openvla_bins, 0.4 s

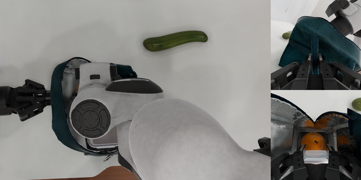R -86 4 952, -3 -14 99, 100 -7 2, 43. L -207 20 921, 100 -6 5, 8 69 -72, 12. Camera 1010, 0 -22 -97

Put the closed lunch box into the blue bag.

128 128 127 128 128 129 170 128 128 128 128 128 128 0
